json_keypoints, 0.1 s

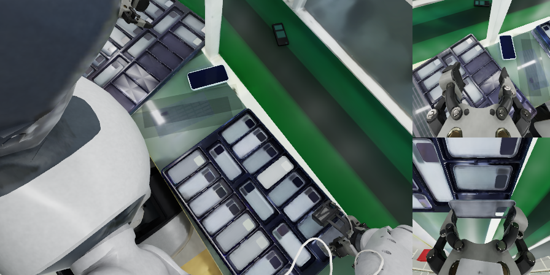R 447 -480 98, 1 7 -100, 100 8 1, 111. L 353 442 201, 74 -33 -58, -38 -92 4, 78. Camera 157 -210 889, 16 25 -96, 83 -56 0
{"right": {"points": [446.5, -488.1, 217.5, 381.8, -485.0, 97.0, 512.7, -474.5, 98.6]}, "left": {"points": [264.2, 482.5, 271.0, 334.6, 397.0, 203.6, 372.1, 487.8, 199.3]}}

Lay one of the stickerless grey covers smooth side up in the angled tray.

{"right": {"points": [436.8, -468.6, 230.1, 369.7, -454.2, 109.1, 509.6, -441.8, 114.6]}, "left": {"points": [268.0, 469.2, 270.0, 332.8, 380.7, 203.9, 370.1, 461.4, 193.1]}}
